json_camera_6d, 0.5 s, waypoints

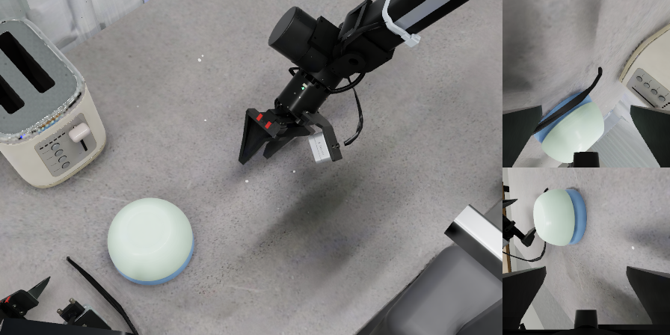R 9 -21 947, -58 74 33, 39 -10 91, 92. L -257 193 888, 11 -53 84, -58 -72 -38, 91. Camera 943, 0 -44 -90
{"right": {"position": [0.009, -0.021, 0.947], "rotation": [-0.712, -0.662, 0.234, 0.392, -0.099, 0.914], "gripper": 0.092}, "left": {"position": [-0.257, 0.193, 0.888], "rotation": [-0.807, 0.444, 0.388, -0.580, -0.719, -0.383], "gripper": 0.091}}

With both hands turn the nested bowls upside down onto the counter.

{"right": {"position": [0.004, -0.018, 0.939], "rotation": [-0.723, -0.656, 0.219, 0.363, -0.091, 0.927], "gripper": 0.092}, "left": {"position": [-0.256, 0.205, 0.857], "rotation": [-0.811, 0.436, 0.390, -0.576, -0.713, -0.400], "gripper": 0.092}}
